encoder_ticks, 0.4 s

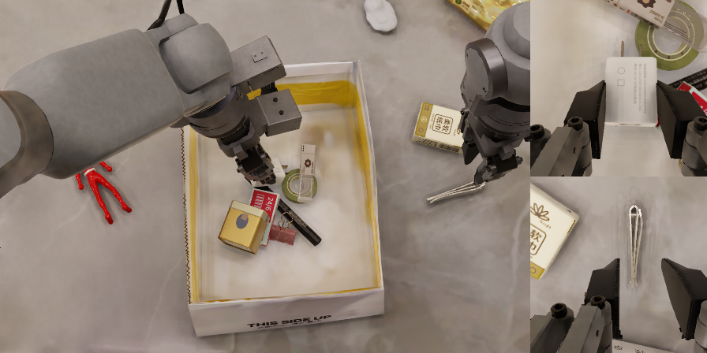R joints -9 53 -35 74 151 16 81, 526 -242 76, 1 -3 -100, -96 -27 0, 30. L joints -21 -80 103 -54 -79 25 32, 558 21 29, -1 -30 -95, -94 -33 11, 33. Camera 113 42 1055, 39 -2 -92, -4 -100 0
1945,2651,1649,2885,3764,2229,2970,30,1810,1133,3223,1435,1149,2336,2413,33

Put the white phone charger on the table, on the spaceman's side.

1945,2651,1649,2885,3764,2229,2970,30,1759,1163,3219,1374,1143,2358,2412,27
